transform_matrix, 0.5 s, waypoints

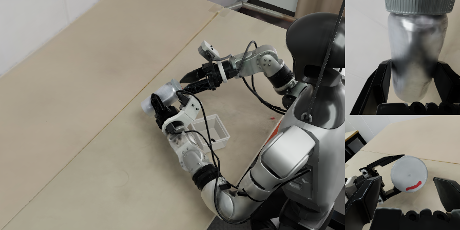R 354 -12 140, 67 68 -30, 57 -73 -38, 69. L 395 42 101, 84 -53 -7, -36 -46 -81, 48. Camera -181 763 1036, 41 -55 -73, -80 -60 0
right matrix: 0.478 0.570 0.668 0.354 -0.084 -0.728 0.681 -0.012 0.875 -0.381 -0.300 0.140; gripper: 0.069
left matrix: -0.402 -0.357 0.843 0.395 -0.711 -0.458 -0.533 0.042 0.577 -0.814 -0.069 0.101; gripper: 0.048

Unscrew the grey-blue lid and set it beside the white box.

right matrix: 0.480 0.566 0.670 0.363 -0.088 -0.729 0.679 -0.006 0.873 -0.385 -0.301 0.136; gripper: 0.012
left matrix: -0.404 -0.358 0.842 0.395 -0.712 -0.456 -0.535 0.042 0.575 -0.815 -0.070 0.100; gripper: 0.004
